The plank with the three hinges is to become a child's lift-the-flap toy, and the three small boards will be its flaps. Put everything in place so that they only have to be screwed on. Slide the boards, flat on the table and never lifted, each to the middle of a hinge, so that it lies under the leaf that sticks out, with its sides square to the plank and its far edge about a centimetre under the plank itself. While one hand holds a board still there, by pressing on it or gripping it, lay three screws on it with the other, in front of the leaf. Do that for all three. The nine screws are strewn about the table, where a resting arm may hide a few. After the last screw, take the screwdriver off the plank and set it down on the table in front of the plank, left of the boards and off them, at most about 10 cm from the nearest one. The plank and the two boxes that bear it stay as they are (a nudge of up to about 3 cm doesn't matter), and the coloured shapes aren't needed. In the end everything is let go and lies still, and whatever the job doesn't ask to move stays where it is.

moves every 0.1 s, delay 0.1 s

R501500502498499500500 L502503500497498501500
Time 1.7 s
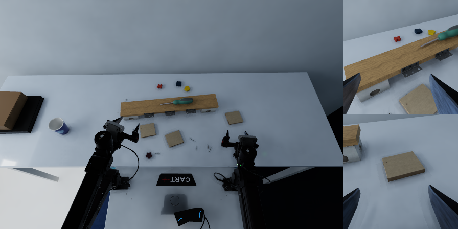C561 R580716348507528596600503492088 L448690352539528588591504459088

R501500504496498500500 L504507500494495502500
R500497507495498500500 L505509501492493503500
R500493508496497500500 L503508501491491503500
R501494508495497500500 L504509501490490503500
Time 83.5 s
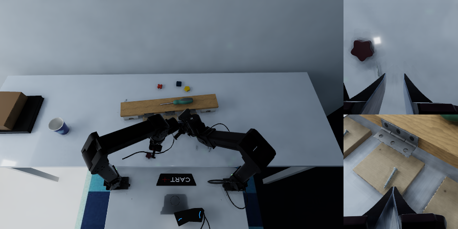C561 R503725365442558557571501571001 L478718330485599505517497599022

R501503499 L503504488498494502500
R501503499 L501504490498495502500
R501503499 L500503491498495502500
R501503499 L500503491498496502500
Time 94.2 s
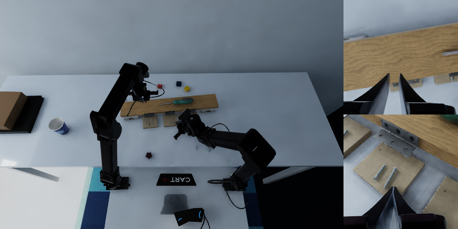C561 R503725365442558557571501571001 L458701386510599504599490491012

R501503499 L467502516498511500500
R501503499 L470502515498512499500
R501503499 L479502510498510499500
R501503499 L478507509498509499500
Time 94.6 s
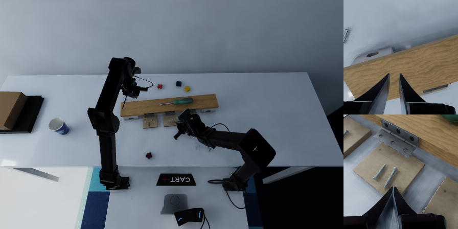C561 R503725365442558557571501571001 L445702393510599501598490481012

R501503499 L476512511498510499500
R501503499 L473516514498510499500
R501503499 L473521513498509499510
R501503499 L480522510499508499510
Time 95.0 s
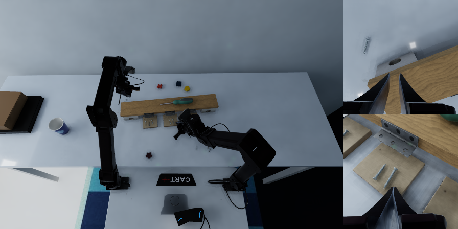C561 R503725365442558557571501571001 L435708398510599498595489471016

R501503499 L485521510500507499506
R501503499 L492513507500505499500
R501503499 L494511505500504499500
R501503499 L494511504500504499500
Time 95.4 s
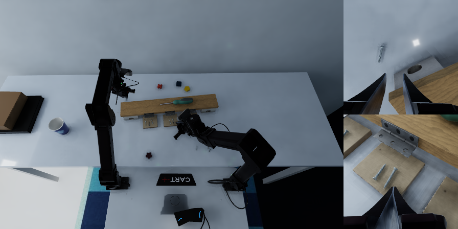C561 R503725365442558557571501571001 L430714400511599496593489465022

R501503499 L494511504500503499500
R501503499 L494511503
R501503499 L496508503499502499500
R501503499 L497507502
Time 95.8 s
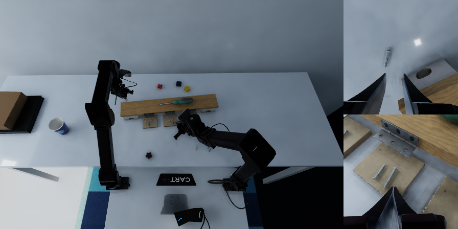C561 R503725365442558557571501571001 L427718402511599496592489462022

R501503499 L497507501
R501503499 L497506501500502499500
R501503499 L497507502
R501503499 L499505501
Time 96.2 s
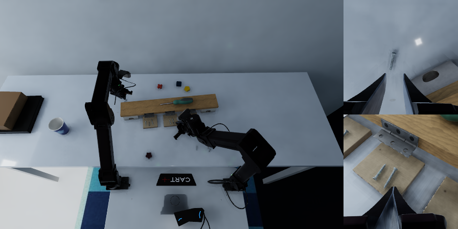C561 R503725365442558557571501571001 L426720403511599496591489460022

R501503499 L500503500
R501503499
R501503499
R501503499
R501503499
R501503499
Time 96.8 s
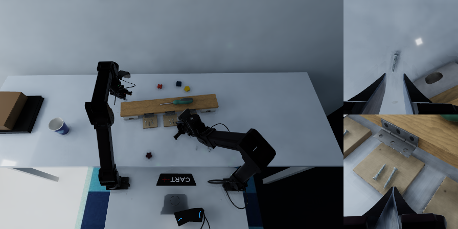C561 R503725365442558557571501571001 L425721403511599496591488460022

R501503499
R501503499
R501503499
R501503499
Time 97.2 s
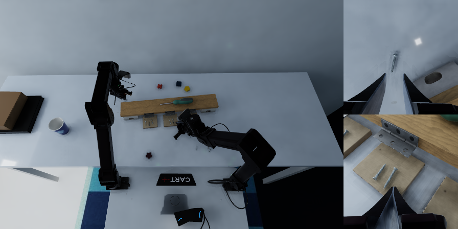C561 R503725365442558557571501571001 L426721403511599496591488460022

R501502499 L501505501
R501503499 L501511502
R501503499 L502514503500499500500
R501503499 L502514504
R501503499 L502512503
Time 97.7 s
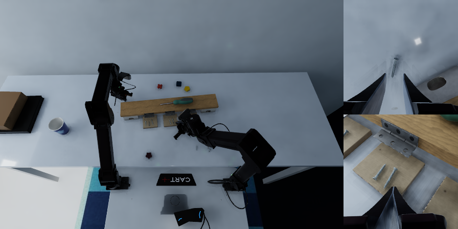C561 R503725365442558557571501571001 L426725403512599495591488460022

R501503499 L502510502
R501503499 L502507501
R501503499 L501505501
R501503499 L501502501
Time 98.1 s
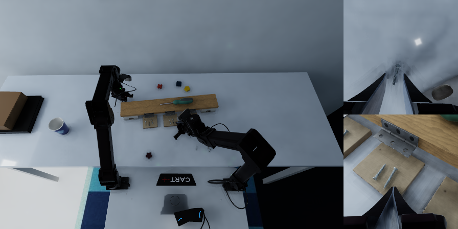C561 R503725365442558557571501571001 L426728403512599495591488460022

R501503499 L501502501
R501503499 L502502501500499500485
R501503499 L502503501500499500485
R501503499 L502498500500499500492
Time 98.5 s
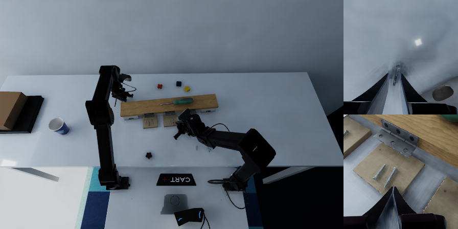C561 R503725365442558557571501571001 L425728404511599496591488461005

R501503499 L501493499
R501503499 L500482497
R501502499 L499474496
R501503499 L500481496
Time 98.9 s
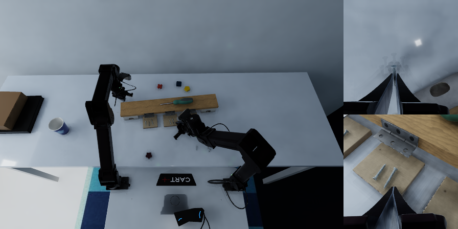C561 R503725365442558557571501571001 L426723404511599497591488461004

R501503499 L501492496
R501503499 L501497497
R501503499 L500498499
R501502499 L500498499
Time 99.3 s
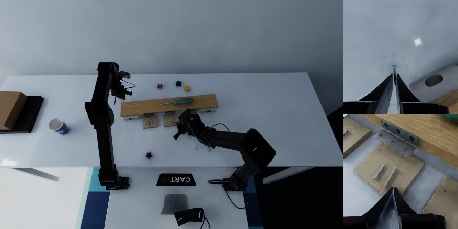C561 R503725365442558557571501571001 L426722403512599495591488461004

R501503499 L501497499
R501503499 L501498500
R501503499 L500498500
R501503499
R501503499
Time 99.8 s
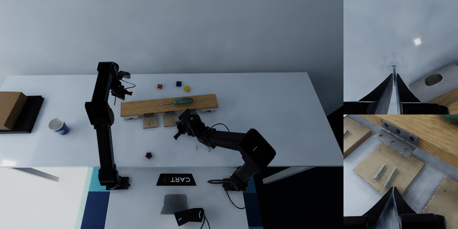C561 R503725365442558557571501571001 L426722403512599495591488461004

R501502499
R501503499 L494491496500499500500
R501503499 L488484492500498500500
R501503499 L478472486501496500500
R501503499 L472466482501494500500
R501503499 L478466478501493500500
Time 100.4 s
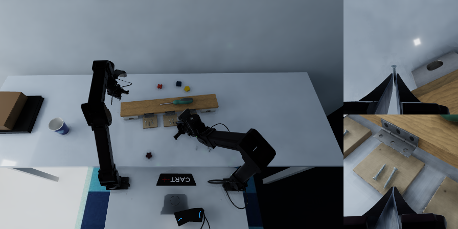C561 R503725365442558557571501571001 L419712399512599497593488466004

R501503499 L487470475500493500500
R501503499 L501479476500493500500
R501503499 L511487478500493500500
R501503499 L519495482501493500500
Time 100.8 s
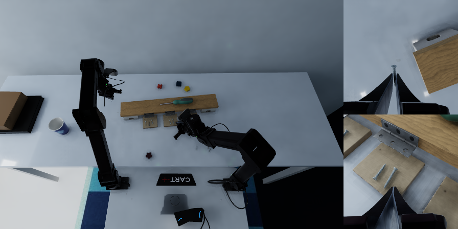C561 R503725365442558557571501571001 L418703389512599498596488474004

R501503499 L524498485502493500500
R501503499 L528500485502492500500
R501503499 L530501484502491500500
R501502499 L532501484502491500500
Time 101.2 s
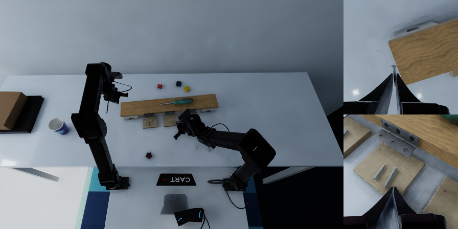C561 R503725365442558557571501571001 L428702382511599501598489482004

R501503499 L532501484502491500500
R501503499 L526501487502492500500
R501503499 L526503487501492501500
R501503499 L529505487501492501500
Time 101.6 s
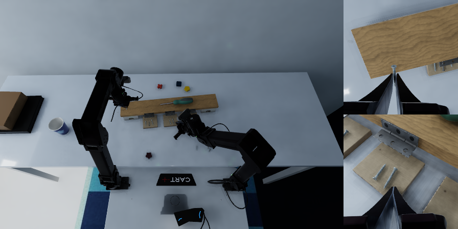C561 R503725365442558557571501571001 L440702376511599503599489490004

R501503499 L532506486502492501500
R501503499 L534508489502492501500
R501503499 L533510492502492501500
R501503499 L532511493501493501500
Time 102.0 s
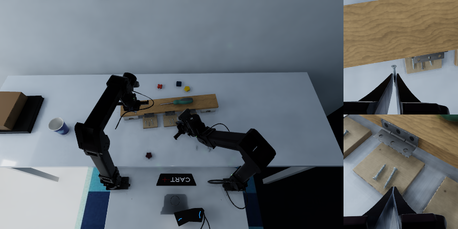C561 R503725365442558557571501571001 L454704370510599505599490497004

R501503499 L532513494501494501500
R501503499 L533515496502495501500
R501503499 L534517498502495501500
R501503499 L522513500501496501500
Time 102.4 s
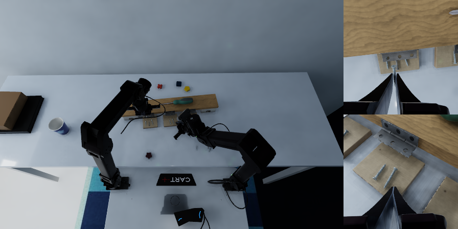C561 R503725365442558557571501571001 L467708367510599507599490502004

R501503499 L522514500500496502500
R501503499 L526516499501496502500
R501503499 L534519498501496501500
R501503499 L521512501501497500500
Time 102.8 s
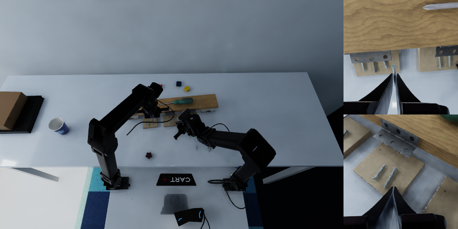C561 R503725365442558557571501571001 L478713366509599507599490504004

R501503499 L518512502501497501500
R501503499 L519511502502497501500
R501503499 L522513500501497501500
R501503499 L515509501
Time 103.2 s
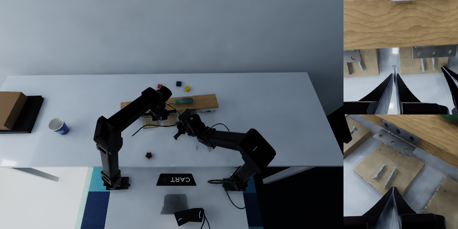C561 R503725365442558557571501571001 L486717365509599507599491507004

R501503499 L510509503
R501503499 L507510504
R501503499 L507511504
R501503499 L506510503
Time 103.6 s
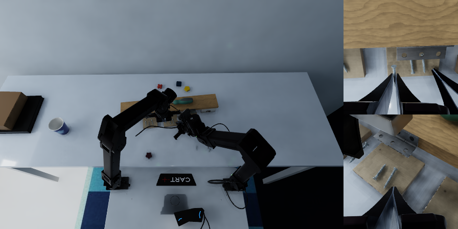C561 R503725365442558557571501571001 L489720365509599507599491508004

R501503499 L504508503
R501503499 L501508504
R501503498 L499510504
R501503499 L498512504
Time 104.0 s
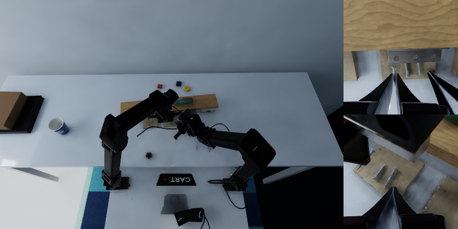C561 R503725365442558557571501571001 L490722365509599508599490508004

R501503499 L498512504
R501503498 L499508504
R501503499 L499505503
R501503499 L498504502
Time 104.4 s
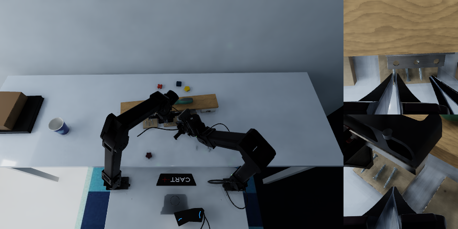C561 R503725365442558557571501571001 L490724365509599508599490508004

R501503498 L498504503
R501503499 L498504503
R501503499 L499503502
R501503499 L499502501
